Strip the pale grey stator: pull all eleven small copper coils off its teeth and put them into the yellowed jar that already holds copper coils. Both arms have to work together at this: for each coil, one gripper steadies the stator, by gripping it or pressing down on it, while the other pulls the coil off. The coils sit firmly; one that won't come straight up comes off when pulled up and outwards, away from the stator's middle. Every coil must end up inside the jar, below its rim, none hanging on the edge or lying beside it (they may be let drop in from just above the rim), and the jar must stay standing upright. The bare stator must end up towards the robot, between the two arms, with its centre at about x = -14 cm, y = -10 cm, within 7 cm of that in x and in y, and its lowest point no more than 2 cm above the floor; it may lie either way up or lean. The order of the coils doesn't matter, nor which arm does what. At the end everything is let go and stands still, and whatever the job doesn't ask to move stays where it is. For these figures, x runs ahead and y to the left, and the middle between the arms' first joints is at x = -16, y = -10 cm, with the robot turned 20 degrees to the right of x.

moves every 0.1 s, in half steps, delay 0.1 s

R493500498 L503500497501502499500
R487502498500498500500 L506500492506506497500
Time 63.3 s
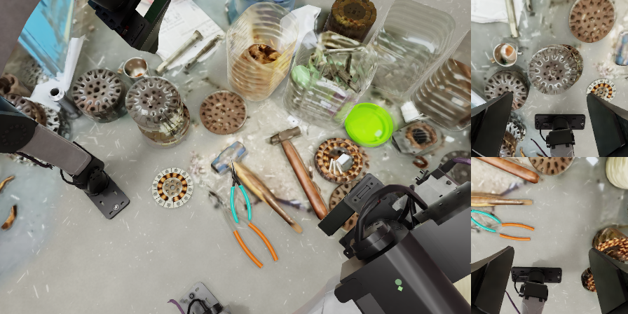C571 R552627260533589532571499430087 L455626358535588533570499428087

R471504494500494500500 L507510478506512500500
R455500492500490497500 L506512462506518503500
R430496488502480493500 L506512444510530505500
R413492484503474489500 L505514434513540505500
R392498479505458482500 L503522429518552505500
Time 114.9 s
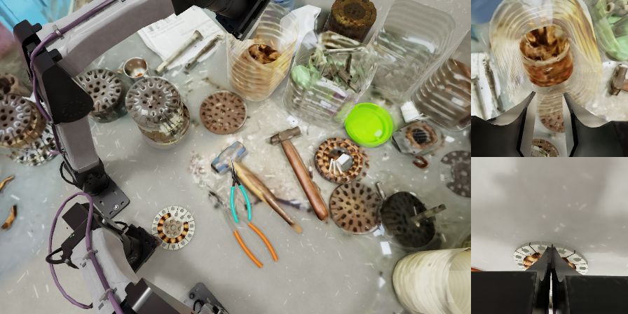C571 R455698263513599493421515560000 L506641372554574541562499421030

R500520497 L394484369480482483500
R500520497 L397488351476478476500
R500520497 L403506334469478472500
R500520497 L411518327466478469500
R500520497 L422540325460484468500
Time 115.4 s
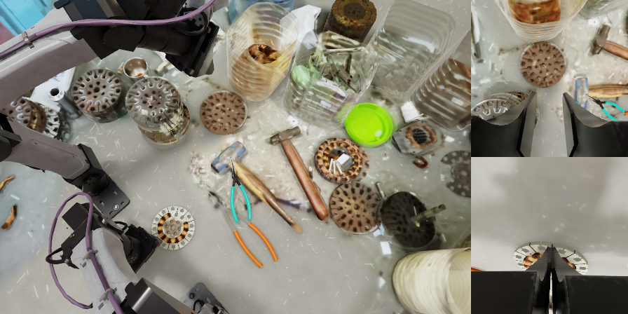C571 R455698263513599493421515560000 L483640343558572537569482430030

R500520497 L431554325456488470500
R500520497 L442576329454498477500
R500520497 L452586331453506484500
R500520497 L460612339454516506500
R500520497 L464630347459524524500
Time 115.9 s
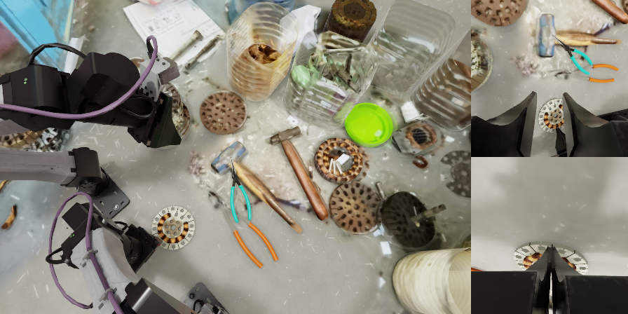C571 R455698263513599493421515560000 L469654308568572516561458433030

R500520497 L465640369471528545500
R500520497 L464644386483530559500
R500520497 L480616415494526559500
R500520497 L489596434502522555500
R500520497 L494578454505516547500
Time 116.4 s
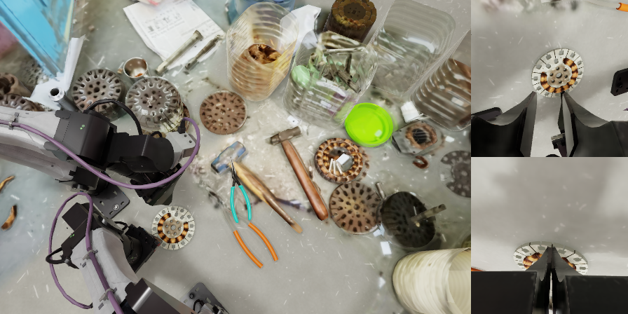C571 R455698263513599493421515560000 L463681286534594495558475422030

R500520497 L497564464507512540500
R500520497 L500548473506508530500
R500520497 L498542480504506526500
R500520497 L495528486503502519500
R500520497 L495520488502502514500
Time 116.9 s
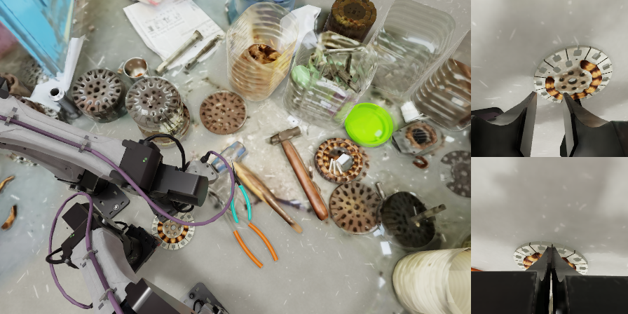C571 R455698263513599493421515560000 L462692282511599498556492418030

R500520497 L495510488501502507500
R500520497 L493506490497500503500
R500520497 L493502493
R500520497 L492502494
R500520497 L489502494
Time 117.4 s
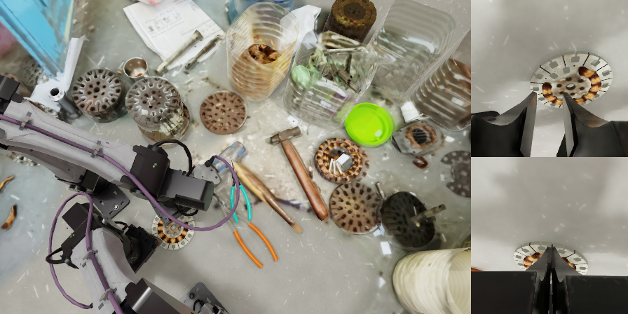C571 R455698263513599493421515560000 L463693281510599498556493417030

R500520497 L487502495
R500520497 L487502495
R500520497 L486502494
R500520497 L486502494
R500520497 L486502494
R500520497 L487502495
R500520497 L486502494
R500520497 L487502495
R500520497 L487502495
R500520497 L487502495
R500520497 L482510498501500507500
R500520497 L475518499502502511500
R500520497 L472520499502502511500
R500520497 L468522497502504514500
R500520497 L468522497502504514500
R500520497 L468522497502504514500
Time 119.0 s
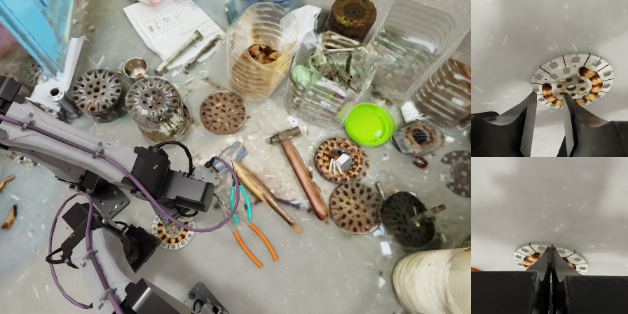C571 R455698263513599493421515560000 L463694281509600498555494417030

R500520497 L479520495502502511500
R500520497 L490518492502502511500
R500520497 L492522494502502514500
R500520497 L493522495503500516500
R500520497 L496512498501500510500
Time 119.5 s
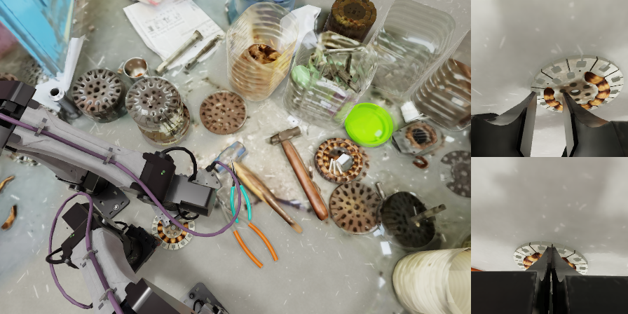C571 R455698263513599493421515560000 L461697281502600500555499416030

R500520497 L496506501
R500520497 L494506500
R500520497 L496506498
R500520497 L496506498
R500520497 L496506498
R500520497 L496506498
R500520497 L496506498
R500520497 L494506497
R500520497 L496506498
R500520497 L496506498
R500520497 L496506498
R500520497 L496506498
R500520497 L496506498
R500520497 L494506500
R500520497 L494506500
R500520497 L494506500
R500520497 L494506500501500501470
R500520497 L494506500501500501470
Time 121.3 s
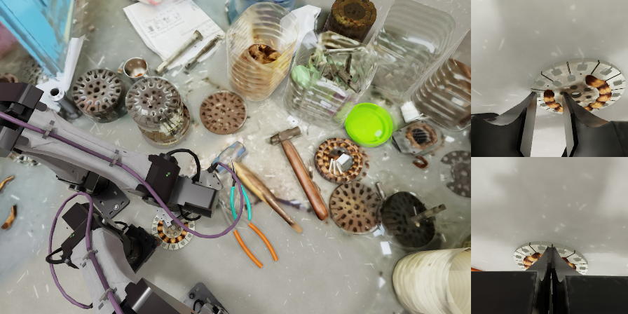C571 R455698263513599493421515560000 L462697280501600500554499416016

R500520497 L493506501503500503485
R500520497 L493506501500500503490
R500520497 L493506501500500503490
R500520497 L494506500500500503490
R500520497 L493500501
R500520497 L491494502
R500520497 L490484504
R500520497 L491474505
R500520497 L487462509499498493490
R500520497 L482450513497498484490
R500520497 L483428520492494467490
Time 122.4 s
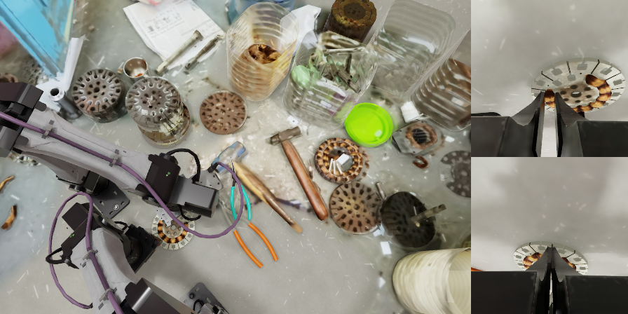C571 R455698263513599493421515560000 L462695281504600500554498416011

R500520497 L482420525491492457490
R500520497 L478418536491488449490
R500520497 L480416543491484443490
R500520497 L491388565496478430490
R500520497 L506362581501474418490
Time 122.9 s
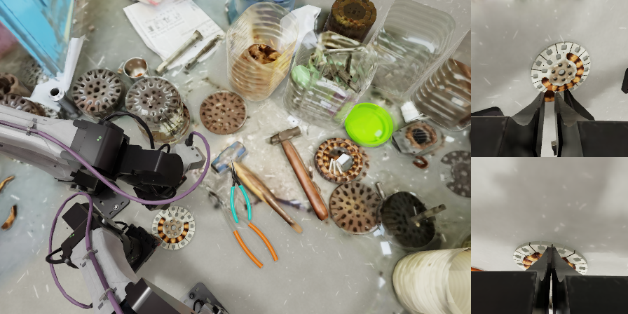C571 R455698263513599493421515560000 L463676287546589495555467423011

R500520497 L522360610516470431490
R500520497 L533364632529468449490
R500520497 L551368651540472472490
R500520497 L562374660546480485490
R500520497 L577388668548492497490
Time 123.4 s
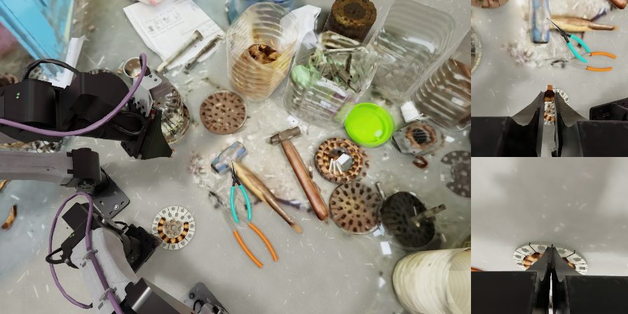C571 R455698263513599493421515560000 L470650315568569524564460434011

R500520497 L588396671551502502490
R500520497 L599408675549512507490
R500520497 L606416676551518508490
R500520497 L613426675548520505490
R500520497 L619438673545522505490
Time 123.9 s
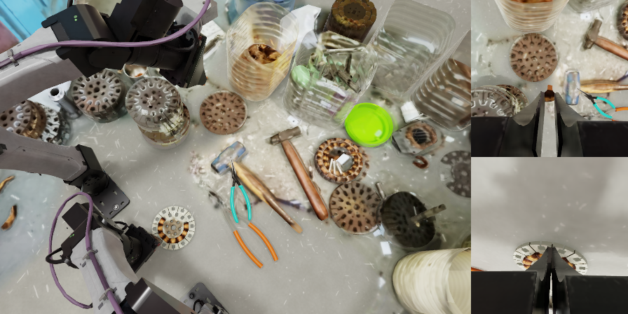C571 R455698263513599493421515560000 L489640351559570540567485428011

R500520497 L621458660537518502490
R500520497 L622470649533516500490
R500520497 L610480624524512494490
R500520497 L601482608519508491490
R500520497 L579482585515504489490
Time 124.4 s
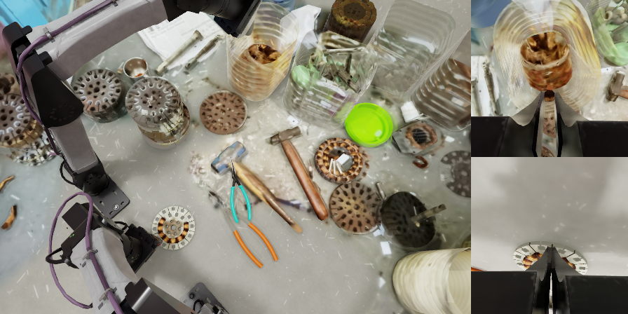C571 R455698263513599493421515560000 L513641379557568545562499422011

R500520497 L567480568513502488490
R500520497 L546480545511502488490
R500520497 L534480534509502489490
R500520497 L504490510501502499490
R500520497 L482498492495500507490
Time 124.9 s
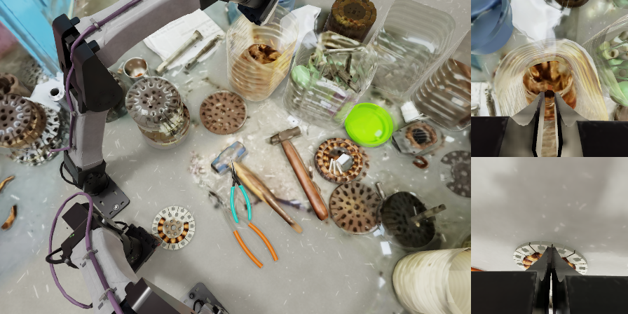C571 R455698263513599493421515560000 L522644387559566547562500422011

R500520497 L476496489495500507490
R500520497 L481492491496500504490
R500520497 L487486498
R500520497 L492482500
R500520497 L493480501
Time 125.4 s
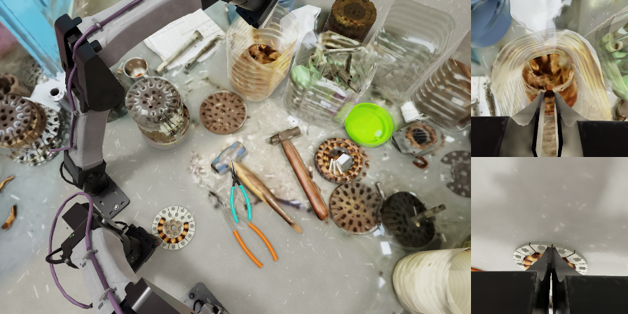C571 R455698263513599493421515560000 L520646385556570544562500422011

R500520497 L493478501
R500520497 L493478501
R500520497 L494478503
R500520497 L494478503
R500520497 L494478503
R500520497 L494478503
R500520497 L494478503
R500520497 L496478501
R500520497 L494478503503500497520
R500520497 L494478503503500497520
R500520497 L494478503503500497517
R500520497 L496478501
R500520497 L497478503
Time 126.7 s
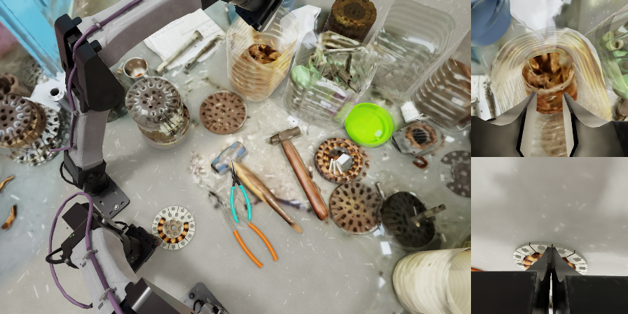C571 R455698263513599493421515560000 L519646385555570544562500422030

R500520497 L497480503
R500520497 L496484501
R500520497 L479482489499500499500
R500520497 L464478478496500501500
R500520497 L449474465
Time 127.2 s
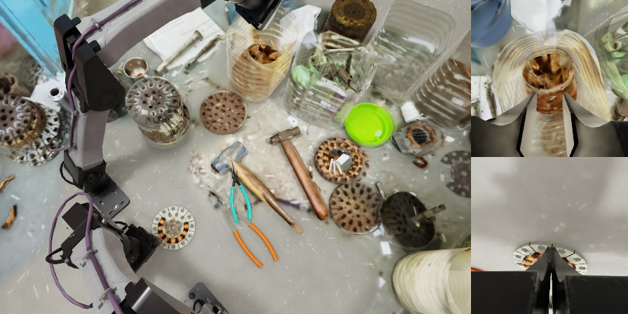C571 R455698263513599493421515560000 L519645385555571544562500422030

R500520497 L439468450494500500500
R499520496 L427458429492496494500
R500520497 L422454417489492491500
R500520497 L407458395482482486500
R500520497 L400466378475476482500
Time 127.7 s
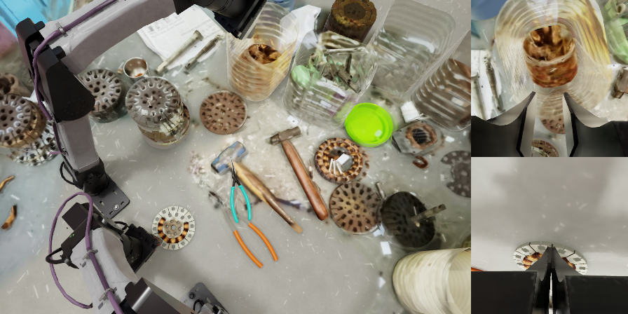C571 R455698263513599493421515560000 L505642374553574542565497424030

R500520497 L391482350465464473500
R500520497 L388490332456456467500
R500520497 L396508314447450459500
R500520497 L403518310441446453500
R500520497 L413542309434450454500
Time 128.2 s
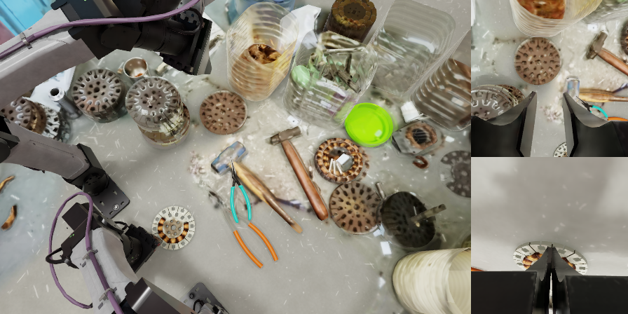C571 R455698263513599493421515560000 L481641343556573539578469446030

R500520497 L420558311430456456500
R500520497 L431578317428470465500
R500520497 L438592321429482473500
R500520497 L444612332432498494500
R500520497 L447628340439512513500
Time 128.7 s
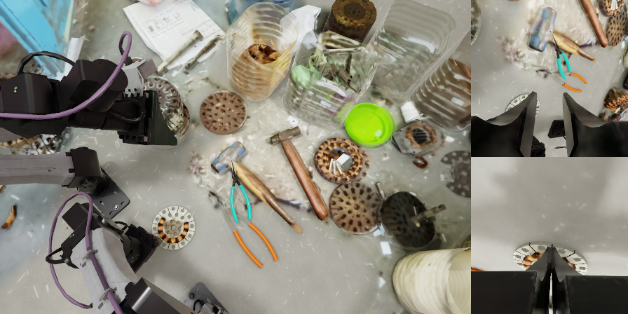C571 R455698263513599493421515560000 L466656305568571517573437473030

R500520497 L451636366457520542500
R500520497 L450642383473528562500
R500520497 L465612413490526566500
R500520497 L475592436501522567500
R500520497 L484570458506516554500
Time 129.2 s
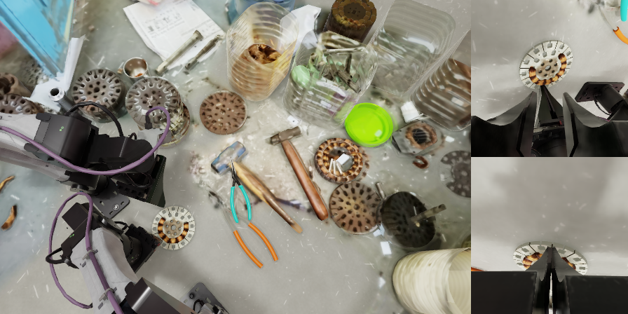C571 R455698263513599493421515560000 L457682283535593494587465464030

R500520497 L492554467506512546500
R500520497 L494538476505508533500
R500520497 L495532480504506526500
R499520496 L495522486503504519500
R499520496 L495516488502502514500
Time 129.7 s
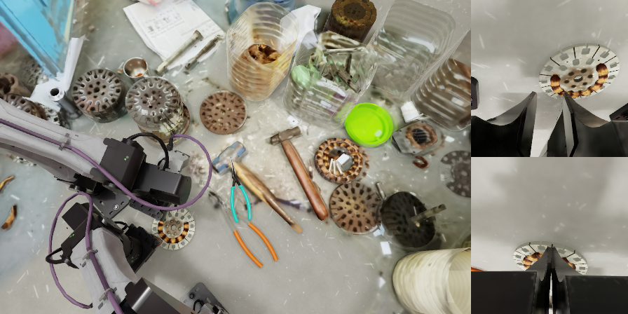C571 R455698263513599493421515560000 L456692280507600498590493457030

R500520497 L509506489499502501500
R500520497 L519500488496500490500
R500520497 L517498490498500489500
R500520497 L509498492498500491500
R500520497 L500498494
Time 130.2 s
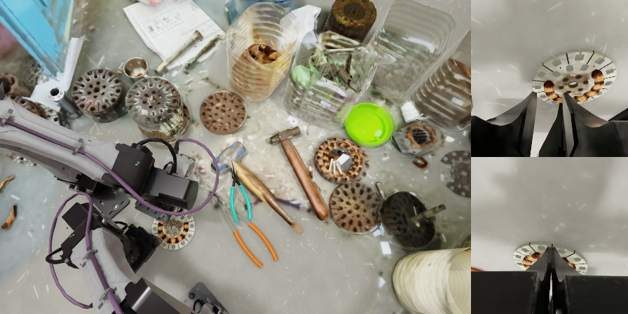C571 R455698263513599493421515560000 L459693279509600498590491457030

R499520496 L496498496
R500520497 L493498495
R500520497 L492498497
R500520497 L492498497
R500520497 L492498497
R500520497 L492498497
R500520497 L492498497
R499520496 L492500497
R500520497 L492500500
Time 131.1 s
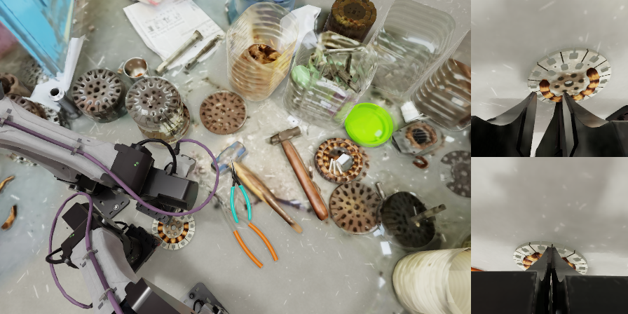C571 R455698263513599493421515560000 L459693278511599497589489456030

R500520497 L491504502
R499520496 L491504502
R500520497 L491504502
R500520497 L484514503502500509500
R500520497 L476522506504500513500
R500520497 L476524506504500513500
R500520497 L473528506503500516500
R500520497 L486524502505500514500
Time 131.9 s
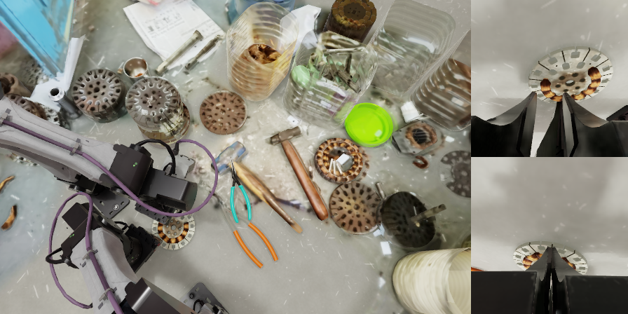C571 R455698263513599493421515560000 L458694278509600498589490456030

R500520497 L499520499504500513500
R499520496 L501522499503500516500
R500520497 L506520497503500516500
R500520497 L507512499502500509500
R499520496 L503506500
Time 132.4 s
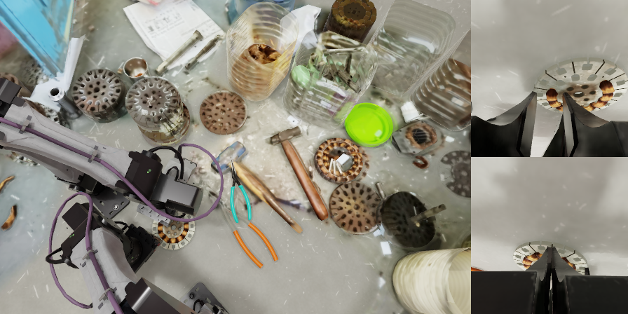C571 R455698263513599493421515560000 L458697278501600500590499456030

R500520497 L499504501
R500520497 L499504501
R500520497 L499504501
R500520497 L499504501
R499520496 L499504501
R499520496 L499504501
R500520497 L499504501
R500520497 L499504501
R500520497
R500520497
R500520497
R500520497
R500520497
R500520497 L500504500501500501470
R500520497 L500504500501500501470
R500520497 L494504503501500504485
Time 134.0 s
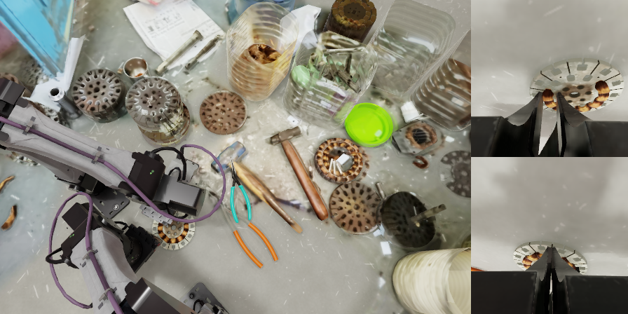C571 R455698263513599493421515560000 L458697278501600500590500456011

R499520496 L497504500500500503490
R499520496 L497504500500500503490
R499520496 L499504501501500501490
R499520496 L497498503
R499520496 L494492503
R499520496 L493482504
R500520497 L490472504
R500520497 L485462508498500491490
R499520496 L481452509495500483490
R499520496 L481438512490498468490
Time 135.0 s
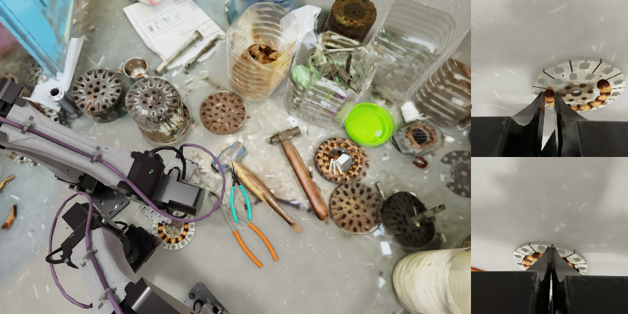C571 R455698263513599493421515560000 L459694278505600499590495456011

R499520496 L475440517490496463490
R499520496 L473440527489492456490
R500520497 L479436533488490446490
R500520497 L488424543490486433490
R499520496 L496416549495484423490
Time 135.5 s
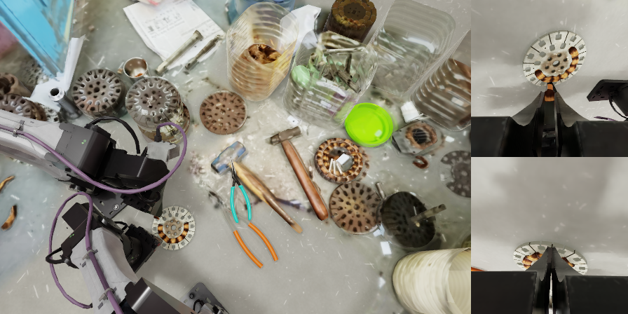C571 R455698263513599493421515560000 L458679282544589491582456464011

R499520496 L510388577512480421490
R500520497 L523362600526474422490
R499506499499500499500 L542362635546472453490
R500492500500500500500 L556360651561476477490
R500478500 L571372662571492503490
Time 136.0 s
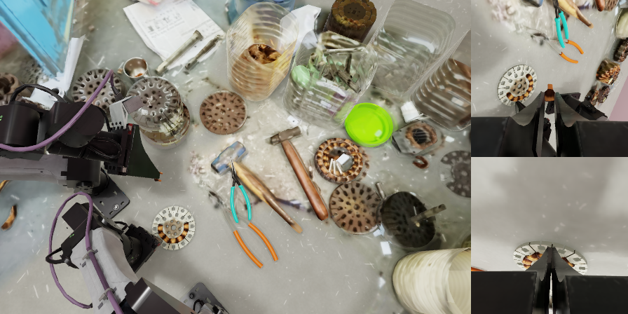C571 R455698263513599493421515560000 L462655304575564518566430473011

R499462499 L584388664576508518490
R500460500501506501500 L594398674578522524490
R500458500501514501500 L597400682581532524490
R504458504506536500500 L604410683578542524490
R510458508508554500500 L607422684577546525490
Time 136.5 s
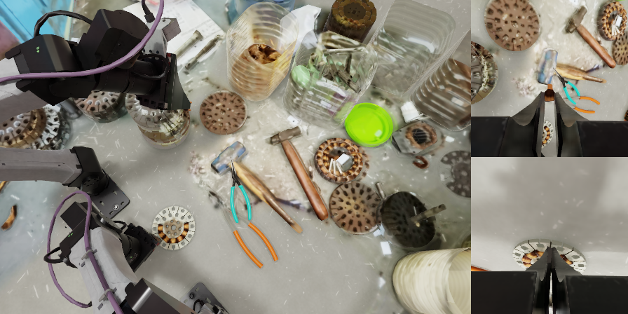C571 R455696263513599493424514563000 L481642337560571537576462447011

R514460512513582502500 L613434681571544522490
R518462511515602502500 L619446678567542520490
R518464511517618504500 L619462667556534514490
R515466513518628505500 L617472659546526509490
R512470516520632507500 L605478637535516500490
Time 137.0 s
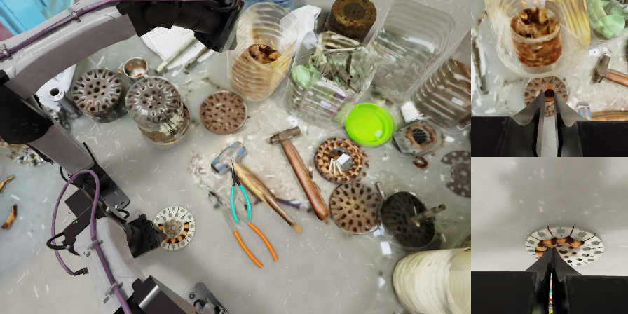C571 R459694266509599495470507595000 L505640369558569543564493424011

R506472519518636508500 L596480618527508494490
R502474520519636509500 L576482593520504490490
R499476523519636512500 L563480578517500490490
R497478524518636514500 L544478560515500489490
R497478527516636515500 L533476548515500489490
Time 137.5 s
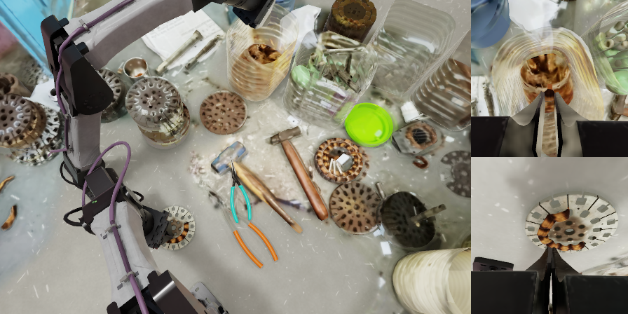C571 R464693269505600499549499587000 L521643385559566545562499421011

R496478528516634518500 L502490520504498499490
R494480527515632519500 L479500500497498508490
R493482525515614519500 L477498499498498507490
R492484521512600519500 L482496501
R489488512509574516500 L490492507
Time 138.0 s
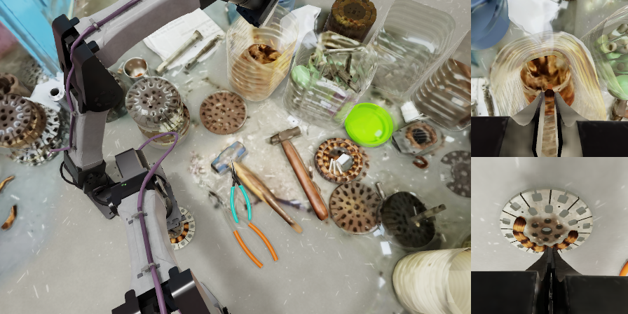C571 R467693273501600504595498530000 L520645385557569544561499421011

R485488508506554513500 L491488508
R484486506505534512500 L492488510
R486482505507520510500 L492488510
R488482505505514509500 L494486508
R490482504505508509500 L494486508
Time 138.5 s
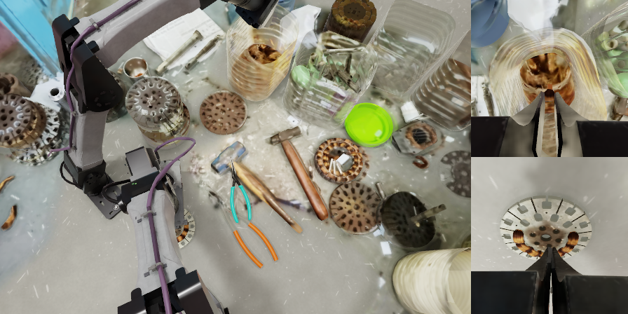C571 R466694273500600506600500510000 L520645384557570544561499421011

R490480504504506507500 L492486510
R491480502504506507500 L495486510
R491480502504506507500 L495486510
R491480502504506507500 L495486510
R491480502504504507500 L495486510
R491480502504504507500 L495486510
R491480502504504507500 L495486510
R491480502504504507500 L495486510
R491480502504504507500 L495486510
R493482501503504506500 L495486510
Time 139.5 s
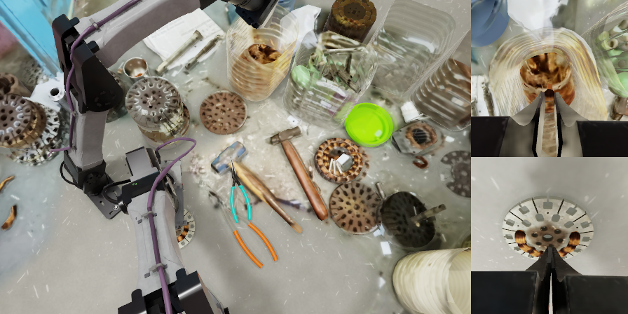C571 R466694274498600507600501508000 L520645384557570543561499421011

R496486501 L495486510
R497492500 L497486508
R500494500 L497486506
R500494500 L500486503
R500494500 L500488503
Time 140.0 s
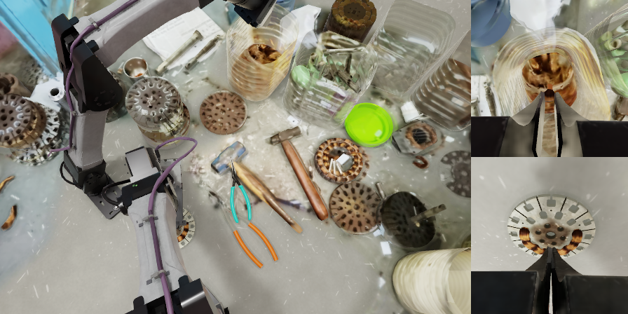C571 R465693274496600507600503507000 L519645385556570544562500421011

R500494500 L501488501
R500494500 L500488503
R500494500 L500488503
R500494500 L501486501
R499494501 L501486501
R499496501 L501486501
L500486503
L501486501
L501488501
R499498501501500499540 L501488501503500497520
R499498501501500499540 L501488501503500497520
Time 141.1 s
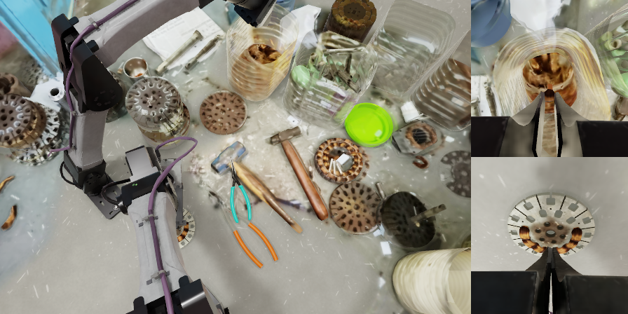C571 R465692274497600507600503507011 L519645385556570544562500421013

R499498501503500500540 L501488501503500497517
R499498501503500500540 L501488501
R499498501501500499540 L501488501
R500500500500498500526 L501488501
R500500500500498500507 L501488501
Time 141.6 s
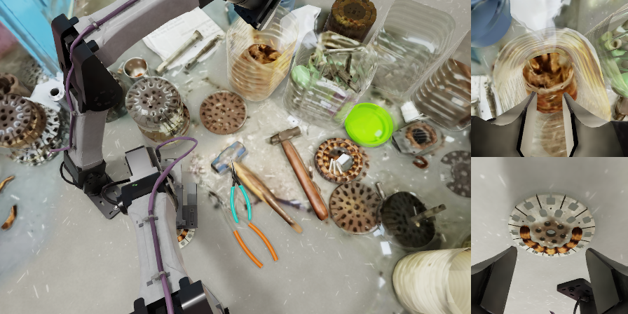C571 R465692274496600507600503506085 L519645385556570544561500421030

L501488501
L501488501
L501490501
L501490501
L501490501
L501490501
L501490501
L501490501
L501490501
L501490501
R497506503 L501490501
R496510504496498498500 L501490501
R496514504494498497500 L501490501
R496518504493498495500 L501490501
R497530497489498494500 L501490501
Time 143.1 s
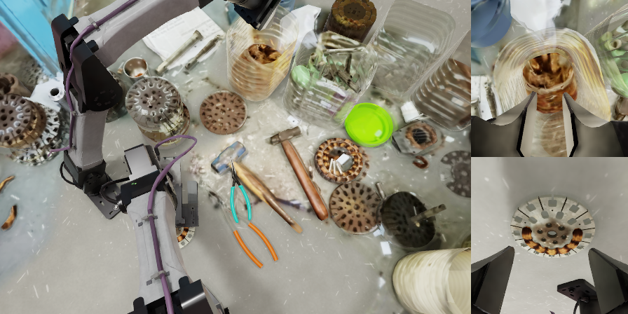C571 R465692275496600508600503507086 L519645385556570544561500421030

R500536494486500494500 L501490501
R502538496485500492500 L501492501
R500536497486500494500 L500492500
R500528497489500494500 L500492500
R502520493492500497500 L500492500
